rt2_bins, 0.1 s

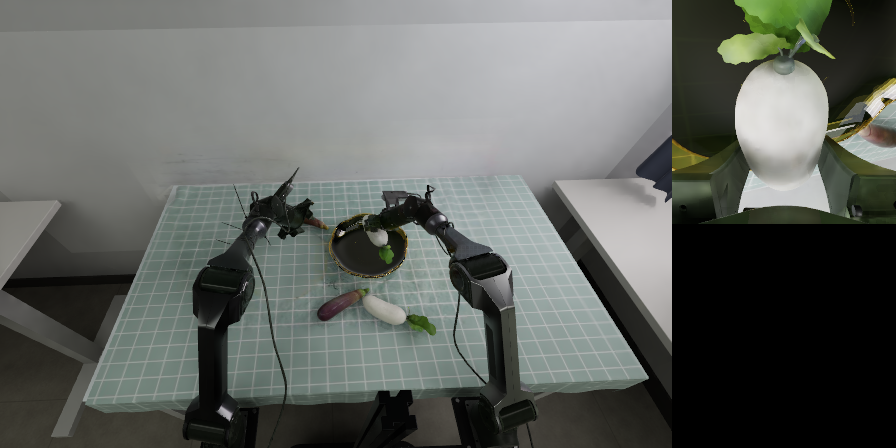R 535 -94 75, 41 41 -82, -29 91 31, 51. L 542 124 97, 45 -38 -80, -47 66 -58, 45. Camera -99 53 855, 64 -2 -77, -4 -100 0

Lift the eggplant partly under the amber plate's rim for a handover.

0 128 128 125 128 128 128 136 135 134 127 125 130 142 127
